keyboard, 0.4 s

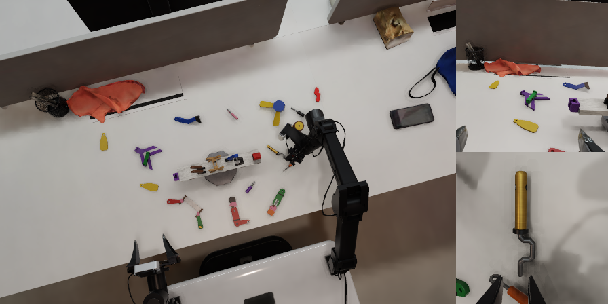R 229 1320 199, -47 85 -25, 54 50 68, 22. L -249 1179 -97, -21 2 98, 98 -5 21, 88. Camera 1353, 0 99 16, 100 0 0

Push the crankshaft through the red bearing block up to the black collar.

R> a5 f8 s3 x1
